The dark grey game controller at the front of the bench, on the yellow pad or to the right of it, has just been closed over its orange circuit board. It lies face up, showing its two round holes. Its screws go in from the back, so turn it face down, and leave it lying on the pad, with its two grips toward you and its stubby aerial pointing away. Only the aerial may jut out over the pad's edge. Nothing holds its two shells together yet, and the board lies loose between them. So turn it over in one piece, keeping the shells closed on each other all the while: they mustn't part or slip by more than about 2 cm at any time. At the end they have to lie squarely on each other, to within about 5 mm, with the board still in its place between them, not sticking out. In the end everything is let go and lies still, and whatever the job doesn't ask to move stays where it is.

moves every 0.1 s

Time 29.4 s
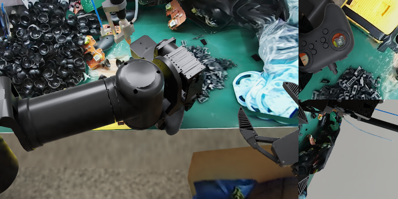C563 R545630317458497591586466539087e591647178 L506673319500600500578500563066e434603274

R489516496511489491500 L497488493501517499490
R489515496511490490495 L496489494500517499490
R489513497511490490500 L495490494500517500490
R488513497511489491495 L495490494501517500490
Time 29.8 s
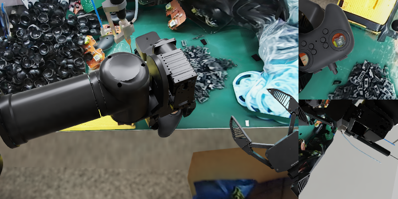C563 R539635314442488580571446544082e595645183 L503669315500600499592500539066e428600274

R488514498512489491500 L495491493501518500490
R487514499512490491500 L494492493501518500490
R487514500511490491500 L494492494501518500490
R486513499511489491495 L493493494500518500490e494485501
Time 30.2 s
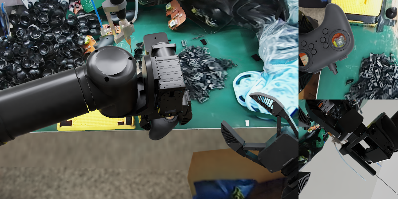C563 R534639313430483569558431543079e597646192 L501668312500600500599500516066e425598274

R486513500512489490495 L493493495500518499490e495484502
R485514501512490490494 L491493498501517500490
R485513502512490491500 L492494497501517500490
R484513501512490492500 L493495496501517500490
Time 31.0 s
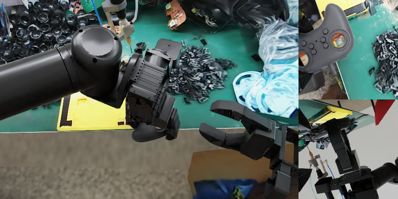C563 R519652311407487535522405524069e592645222 L494666307500600499593499464066e423589274

R482512503512489492500 L494496499501514500490
R484509504511490492495 L496497500501511500490e502486501
R486507504510492494500 L498497500501508500490e503485501
R488505503508494495500e503486520 L496496502502507501490
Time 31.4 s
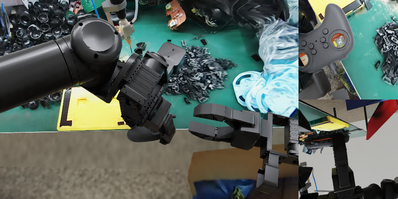C563 R512656312402493521509401511064e588641235 L491666306500600499587500451066e424586275

R493502501504497497500e508489510 L499497501501504500490
R495506499503497496500 L500497501501503499490
R493506499504496497500 L500497501501503500490
R493503501504496497500 L500497501501503500490e503494501
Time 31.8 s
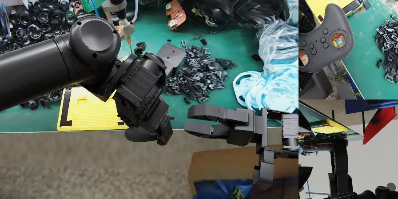C563 R510658312401497516504400505064e590637239 L491666306500600499585499447066e424585275

R493503500504496497500 L501497501500503500490
R493504500504496498500e504490510 L500496502501503500490
R493504500503496498500e504489510 L500497501501503500490
R497505500502498497500 L501497501
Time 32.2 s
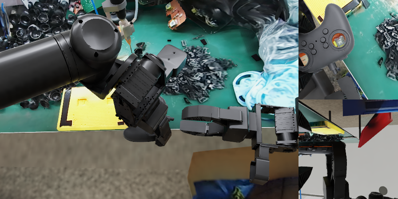C563 R507659312401499510502400501064e590634243 L490666306500600499583500444066e424584275

R499502501 L502497501
L502497502
L502497501
L502498501
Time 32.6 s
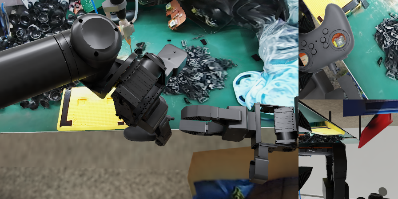C563 R507659312401499510501400500064e590634244 L490665306500600499583500444066e424584275

hold
hold
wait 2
R492501500
R486501501
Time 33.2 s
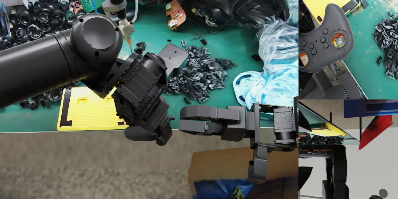C563 R506660313401500511500400500064e589634244 L490665306500600500583500444066e425584275

R485499500
R488499500
R489499500
R489498500e499498503
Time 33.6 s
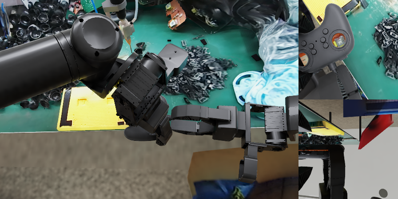C563 R501660313401500511500400500064e587635244 L490665306500600500583500444066e425584275

R490499500e500497504
R495500499
R495499500
R494499501
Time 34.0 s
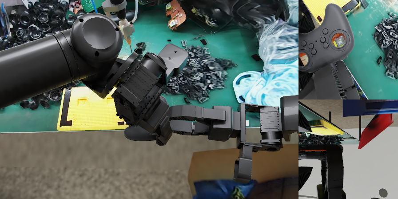C563 R499660313401500510500400500064e587635245 L490665306500600500583500444066e425584275

R493499501
R495498500500499500460
R498498500500499500460
R499499501500500501461
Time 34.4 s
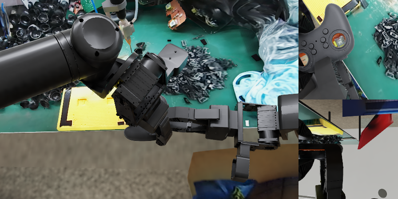C563 R498660313400500510500400499033e587635245 L490665306500600500583500444066e425584275

R499500500500500501480
R499501500499500500485
R499501500499500500485
R499501499500500500485
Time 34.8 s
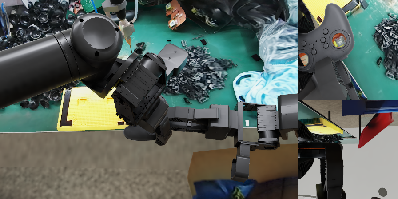C563 R498660313401499510501400500031e586635245 L490665306500600500583500444066e425584275

hold
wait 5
L500500499500500500522
L500500500500500500522
L500500500500501500518
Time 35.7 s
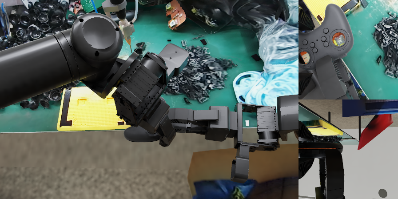C563 R497661313400500510500400500031e586635245 L491665306500600500583499444082e425584275

R499497501 L498501501500501500508
R500497501 L498501501
R500498501 L498501501
L498501500
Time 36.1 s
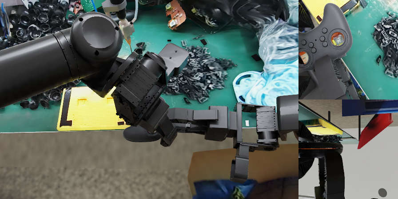C563 R497660313400500510500400500031e586635245 L491664306501600500582499443087e425584275

hold
hold
hold
L500491500
L500480500
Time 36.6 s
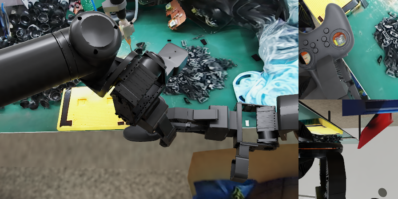C563 R497660313400500510500400500031e586635245 L490663305501600499582499443087e424582275

L500471501
L500472502
L500476502
L500482502e503478498
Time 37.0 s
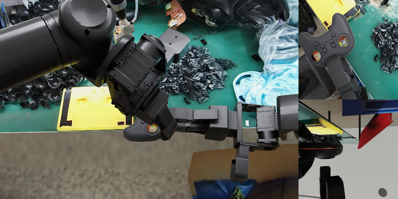C563 R497660313400500510500400500031e586635245 L491653306501600499582499443087e424576274

R500500500496500500490 L500485501e503479498
R500500500492500500490 L499486502
R500501499492500500490 L500489501
R500500500494500501490 L500491500
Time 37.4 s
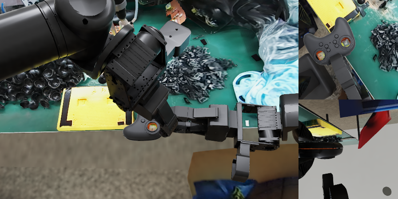C563 R497660313401500510501400509031e585635246 L490648306501600499582499443087e425570274

R500500500495500501490e500496505 L500491501
R499500500495499501490e501495505 L500491500e504485498
R501504499494499499490 L501491501e504483497
R501502499495500500490 L499491502
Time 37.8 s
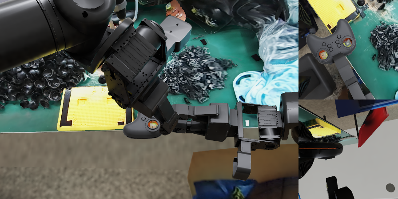C563 R498660314401500510502401517031e585634247 L490645306501600500582499443087e426566273

R499501498485500501490 L500496501
R499501497473499502490
R500506497468499502490
R499507497466499502490 Le503491498
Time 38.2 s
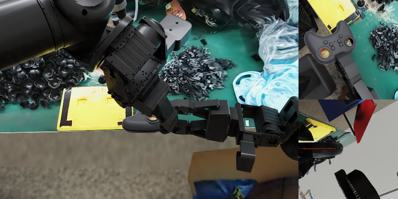C563 R497658315401499511507414550031e584635247 L491645306501600499582499443087e426565273

R499508495462499503490 Le504489498
R499508492457498503490 L499498502
R497507489455497504490e528496484
R496504488457496504490
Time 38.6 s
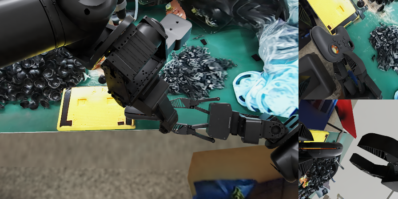C563 R498659316401499513512451586031e591635242 L490644306500600500582500443087e427563272

R496503489459496504490
R497498493460498504490
R497499494460498504490 Le503491498
R497497495461498504490 Le504490498
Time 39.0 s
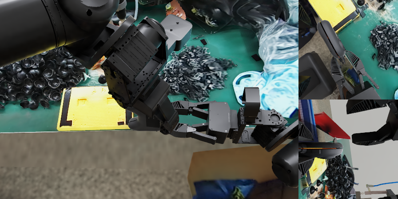C563 R498661314401500511511520597031e599631239 L491644306501600499582499443087e427562272

R498497496461499504490 L498499501
R499497496461499504490e505496499
R499497497463499504490e501498501
R499495500464500505490
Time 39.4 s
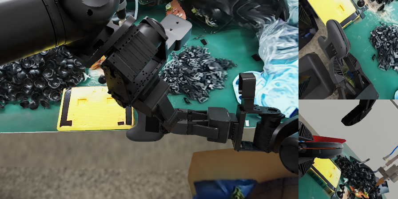C563 R498661313401501510508566574031e601628239 L490644306500600500582499443087e428561272

R499496500465499504490
R500497502466500503490
R500498502469500503490 Le504493498
R500499501471500503490 Le504492498
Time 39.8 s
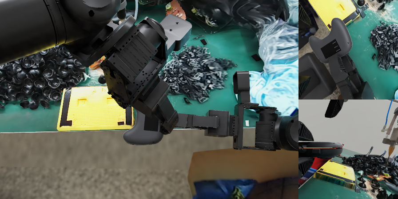C563 R497660313400500510503597526030e599626244 L490644306501600499582499443087e428560272

R501499502474500503490
R501500502476500503490e488505506
R500501502487500501490e491505503
R501499502
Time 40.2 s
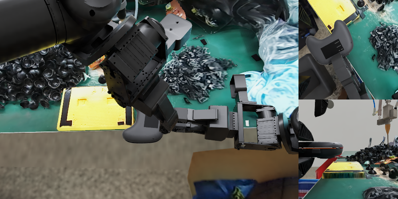C563 R497660313400500509500600500030e595627246 L490644306500600500582499443087e428559271

hold
hold
hold
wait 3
L500512499500498500500
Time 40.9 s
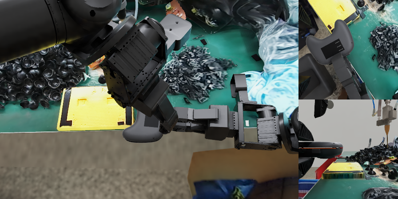C563 R497660313400500509500600500030e595627246 L491645306501600500583500444087e428559271

L499524498500496500500
L497529495499496501500
L498527495499496501500
L499524497
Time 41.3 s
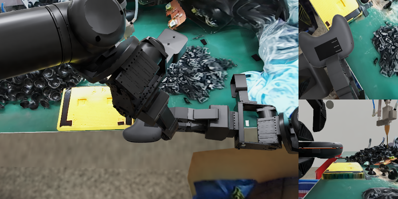C563 R497660313400500509500600500030e595627246 L490654305500600500585500448087e427563272

L498521498
L499513498
L499510499
L500510500e496513502
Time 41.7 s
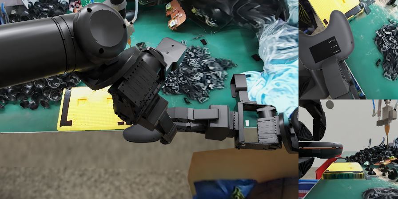C563 R497660313400500509500600500030e595627246 L490660305499600500585501448087e427566273

L500511499e495514502
L501508498
L500506500
L500507500
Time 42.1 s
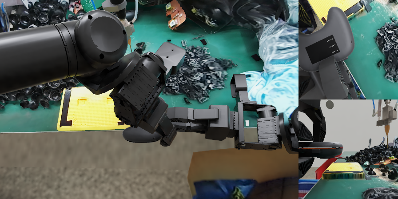C563 R497660313400500509500600500030e595627246 L490663305499600500585501448087e427570274

L500508500
L500508499
L500505500500500499476
L500502499500500499476
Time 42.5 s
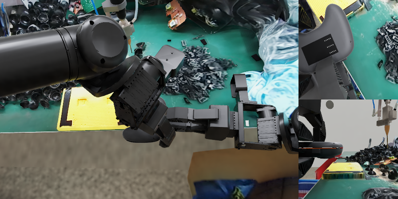C563 R497660313400500509500600500030e595627246 L490666305500600500585500448078e426571274

L500500499500500500481
L500500499500500500492
hold
hold
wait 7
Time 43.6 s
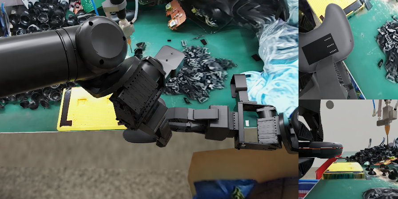C563 R497660313400500509500600500031e595627246 L490665305500600500585500448067e426571274

R500501500500500500527
R500501500500500500527
R500501500500500500522
R500501500500500500509
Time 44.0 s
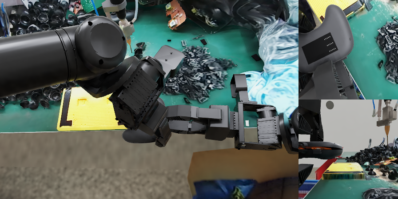C563 R497660313400500509500600500055e595627246 L490665305500600501586500448066e426571274

hold
hold
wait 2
L501500500500500500491
L501500500500500500491
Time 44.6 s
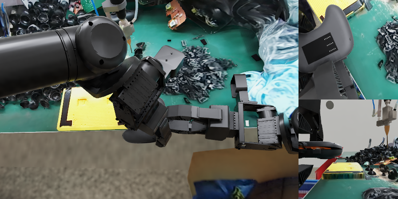C563 R497660313400500509500600500057e595627246 L490666305500600501585500448066e426571274

L500500500500500500492
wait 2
R508500500 L494500504500492500490
R516500499 L488500508500484500490
R525501499 L484501511500481500490
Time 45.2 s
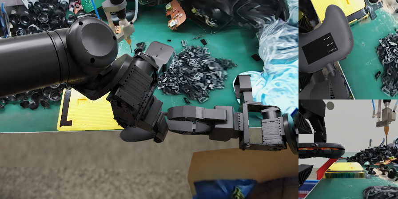C563 R501660313400499509499600500057e597626246 L487666307500600500592500462066e423572273

R528500498 L486500510500481500490
R527500499 L486501510500481501490
R524500499 L487502510500482501490e482515496
R518499500 L487503510500482500490e480521496
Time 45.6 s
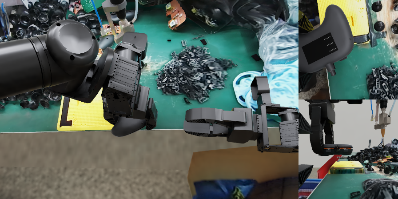C563 R511660312400499509499600500057e601624244 L481666312499600501599501489066e417574272

R514499500 L491506507499481498490
R507499501 L491505508500481499490
R503500501 L490505508500482500490
L490507508500482500490e487523496
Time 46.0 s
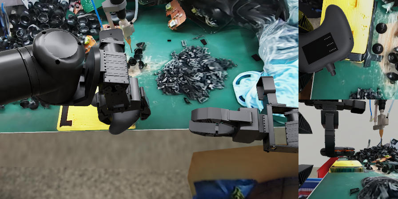C563 R513660312400500509500600500057e602623244 L477668316499600501599500517066e412579270

L490508508500482500490e487529495
L493509507499481499490
L494507508499481499490
L493506509500481499490e495519497
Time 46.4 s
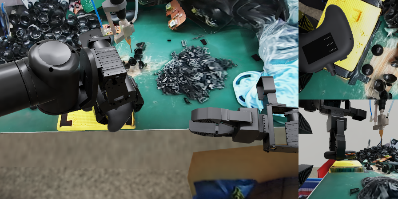C563 R513660312400500509500600500057e602623244 L473671320499600501590500544066e408587269

L492507509500482500490e495524496
L494508507499482499490
L493507508500481499490
L492505509500481500490
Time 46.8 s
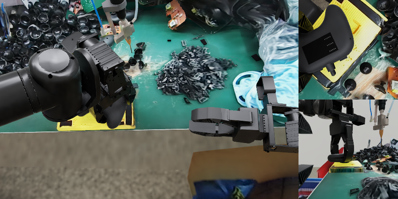C563 R513660312400500509500600500057e602623244 L469674324500600501574500567066e408593268

L494505508500483500490e502521497
L498503505500490500490e501522497
L499504502499490499490
L497502505500488500490
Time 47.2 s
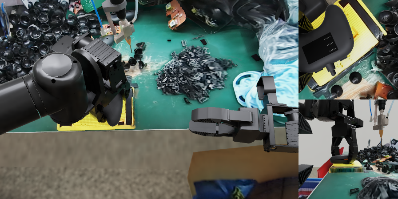C563 R513660312400500509500600500057e602623244 L467676327499600500560500580066e408599267

L497501506500488500490
L499501503500494499490e502511498
L498500503500493499490e502513497
L497502504500489499490
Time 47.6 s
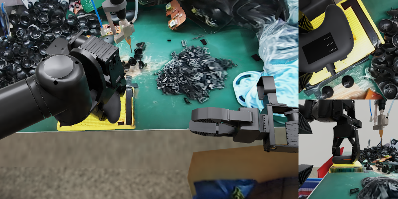C563 R513660312400500509500600500057e602623244 L466676328500600500549500587066e409602267

L497501505500487500490
L499500503500493500490
hold
hold
